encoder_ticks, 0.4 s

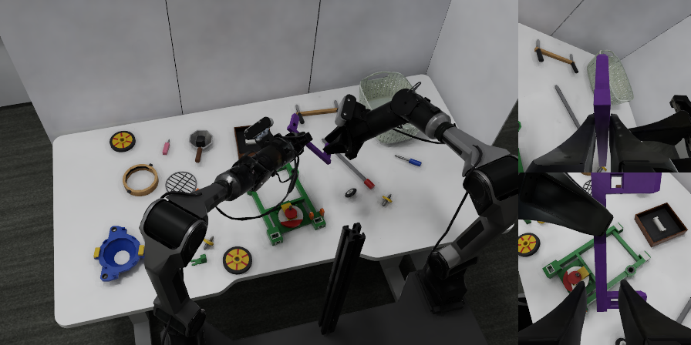R joints 15 84 -64 44 55 -71, 309 -104 239, 25 65 -72, 91 -42 -6, 27. L joints -41 91 -56 14 -8 -64, 334 -36 247, 62 -68 -39, -24 -64 73, 10. Camera -433 230 1231, 57 -12 -81, -21 -98 0
2213,3003,1317,2544,2670,1244,27,1577,3079,1410,2208,1954,1325,10

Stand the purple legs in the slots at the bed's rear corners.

2208,2995,1313,2530,2685,1252,28,1577,3079,1410,2208,1954,1327,0
